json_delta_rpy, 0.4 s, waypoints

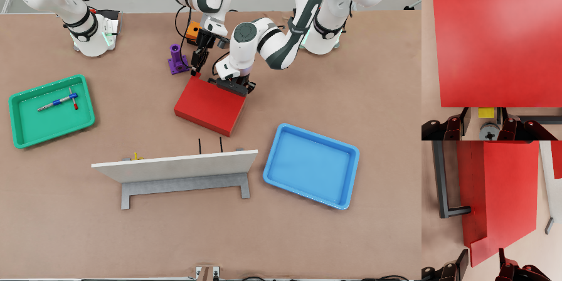R 201 -44 72, 66 -34 -67, 61 -28 74, 44. L 277 133 42, 0 0 -100, -42 -91 0, 44. Camera 850 35 1043, -33 -1 -94, 0 100 -1

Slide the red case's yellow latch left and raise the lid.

{"right": {"position": {"x": 10.1, "y": 2.1, "z": -19.5}, "rotation": {"roll": 0.8, "pitch": -1.0, "yaw": 1.9}}, "left": {"position": {"x": 0.7, "y": 1.3, "z": 1.5}, "rotation": {"roll": 0.0, "pitch": -0.2, "yaw": 0.4}}}
